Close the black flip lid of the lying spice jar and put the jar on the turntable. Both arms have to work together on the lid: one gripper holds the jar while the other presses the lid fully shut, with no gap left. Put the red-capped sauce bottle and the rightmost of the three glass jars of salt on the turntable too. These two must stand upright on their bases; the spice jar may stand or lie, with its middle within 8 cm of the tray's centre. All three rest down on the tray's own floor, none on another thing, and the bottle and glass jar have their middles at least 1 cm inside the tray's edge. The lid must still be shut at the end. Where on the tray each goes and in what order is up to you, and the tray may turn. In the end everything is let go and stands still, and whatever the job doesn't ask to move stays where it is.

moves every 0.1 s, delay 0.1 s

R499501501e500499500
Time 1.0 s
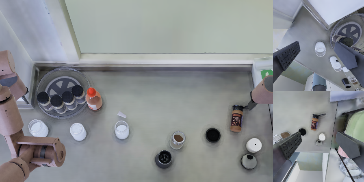C567 R606756345496600501600504502082e638722305 L398769343497600502572501569082e423737300

R498503503501500499500e503497500
R495505506501499498500e505494500 L501499502
R492508507501498498500e506491501
R489511508502499498500e508489501
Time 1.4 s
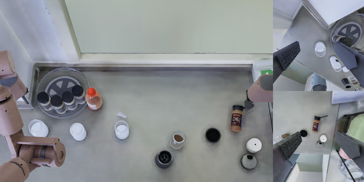C567 R602757347496600502600504503082e638721305 L398769343497600502572501569082e422737300

R487515508e510487501
R487519507501500498500e511485501
R489522504501501498500e512484500
R492525500500503498500e513482499
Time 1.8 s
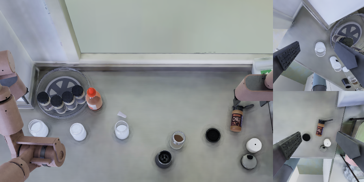C567 R595764351497600505600503503082e642715306 L398769343497600502572501569082e422737300

R496527497499504499500e514481499
R500528495498505499500e514481499
R504528493498507498500e513481498
R508526493498508498500e513482498
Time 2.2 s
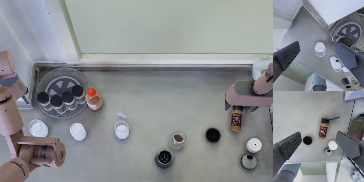C567 R591775350498600504600502495082e647708306 L398769343497600502572501569082e422737300

R512526493498508499500e513484497
R514522493498508499500e512485496
R514518493498507498500e509487497
R512513495499505499500e507491497
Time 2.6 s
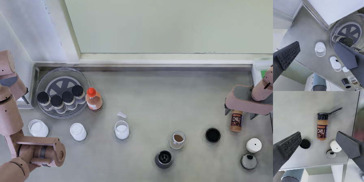C567 R594785347499600501598502483082e652702305 L398769343497600502572501569082e422737300

R510508496e506495497
R507503498e503498498
R504501498
R503501498
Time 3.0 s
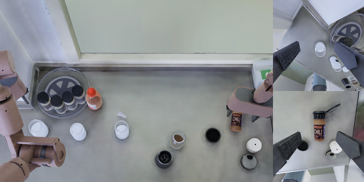C567 R596788347499600501598502480082e653700304 L398769343497600502572501569082e423737300

R504501498
R504501498
R503501498
R502501499
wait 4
R500505500500500499492
R500510499500500499492
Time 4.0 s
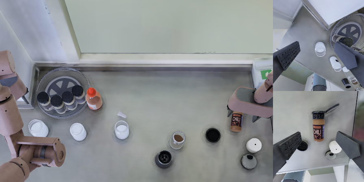C567 R597788347499600501598501479079e653700304 L398769343497600502572501569082e423737300

R501513498500500500483
R500514498500500500485
R500512498500500500494
R500513499500500500494
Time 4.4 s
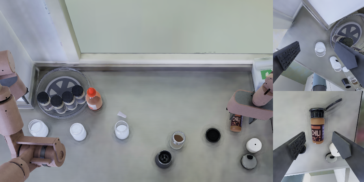C567 R598793346499600501598501479062e653702304 L398769343497600502572501569082e423737300

R500514499500500500494
R500515499
R500515499
R500514499
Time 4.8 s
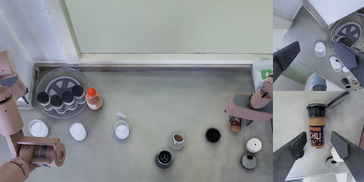C567 R598799346499600501598501479056e653705303 L398769343497600502572501569082e423737300

R500509499
R500505499
R500504500
R500505500
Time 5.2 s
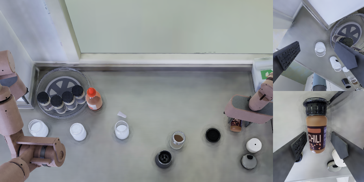C567 R598802346499600501598501479056e652706303 L398769343497600502572501569082e423737300

R500506500
R500503500500499500460
R500501500500499500460
R500500500500500500461
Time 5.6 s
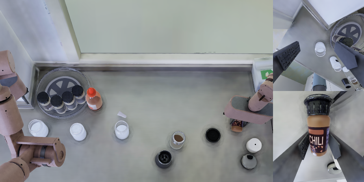C567 R598804346499600501598501479040e652707303 L398769343497600502572501569082e423737300

R499500500500500500460
R500500500500500500460
R500488500 L510493500502504497500
R500476500 L520486500503508495500
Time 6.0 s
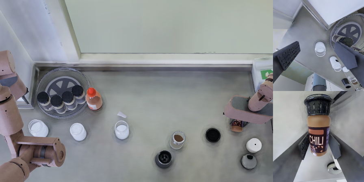C567 R598803345500600500598500480040e652706303 L399768343498600502573500568082e423736301

R499463501500499500490 L531479504505511493500
R499455501500498500490 L537474508506514491500
R497456502501492500490 L535474514505513491500
R495460502501486500490 L530476519505511492500
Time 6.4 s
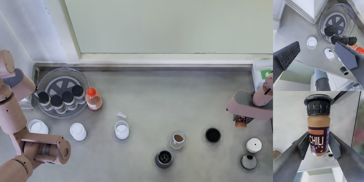C567 R597788345500600500599500484040e653700304 L411760346510599508583487554082e427732303

R494463502500484500490 L526478520505510493500
R494464502500485500490 L524479520504509494500
R496479501500492500490 L514488512502505497500
R498493501 L504496503
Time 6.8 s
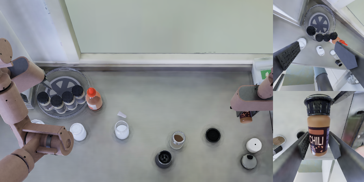C567 R596774346500600500600500504040e653692306 L421751353520597512588476542082e431725308

hold
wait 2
R498500500501499501490e500500500
R492501501501495502490e500501500
R484503502501491504490e497503501
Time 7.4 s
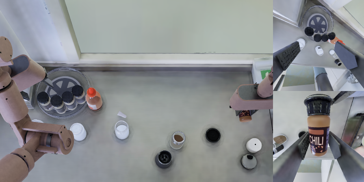C567 R594773346499600501600501507040e653692307 L422751354521597513588476541082e431724308

R475504503502487507490e497504502
R468505502503484508490e496505502
R463504502504481509490e495506502
R457503502504478511490e494508502
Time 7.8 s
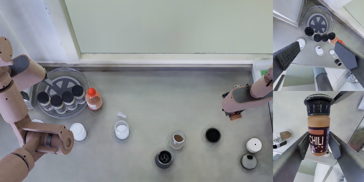C567 R583774347489599504595510529040e652693307 L422751354521597513588476541082e431724308

R453502501506477512490e494508502
R450500500507477513490e494509502
R449497500509476513490e494509502
R449495499510477513490e493509502
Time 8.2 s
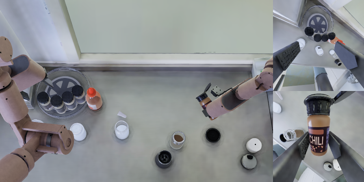C567 R563774348470595506575520562040e649697308 L422751354521597513588476541082e431724308

R449492498511477513490e493509502
R451490498512478513490e493510502
R453489498512480513490e494509501
R457488497512482512490e494509501
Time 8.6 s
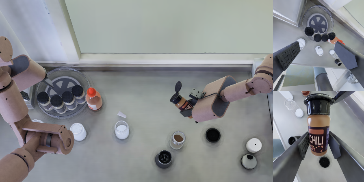C567 R542771347449586508545518588040e646700309 L422751354521597513588476541082e431724308

R462487497512485511490e494508501
R467487498511487509490e495507501
R472488498510489508490e495506501
R477489499508492507490e496505500
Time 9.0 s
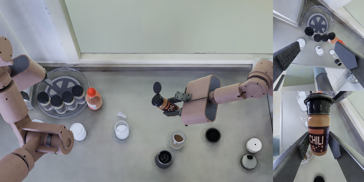C567 R527765346435576509521506598040e644703309 L422751354521597513588476541082e431724308

R485493499506495505490e497504500
R491496499503497503490e498503500
R497498499e499501500
hold
